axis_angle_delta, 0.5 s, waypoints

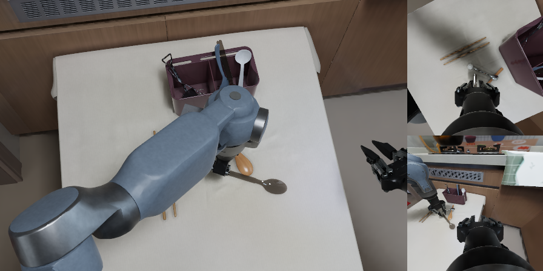R 399 -297 176, 73 23 -64, 29 -96 -1, 22. L 443 -30 17, 0 0 -100, 89 -45 0, 22. Camera 106 60 1154, 34 -5 -94, -14 -99 0

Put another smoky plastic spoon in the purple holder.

right position: 0.0 0.0 0.0; gripper: 2.2
left position: 0.2 -0.1 -0.5; rotation: -0.19 -0.89 -0.41 0.1; gripper: 2.2
